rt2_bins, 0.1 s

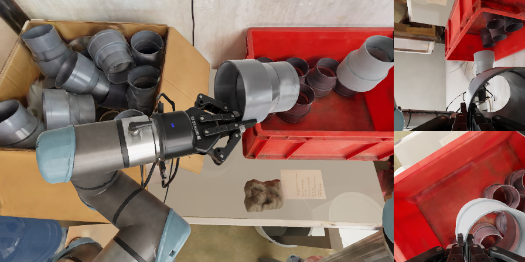R 630 -419 370, 0 0 -100, 52 86 0, 7. L 359 32 507, 32 -92 -24, 95 32 3, 6. Camera 169 111 890, 40 3 -91, 3 -100 -2

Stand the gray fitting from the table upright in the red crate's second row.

0 128 128 117 128 128 128 254 128 128 128 128 128 128 254
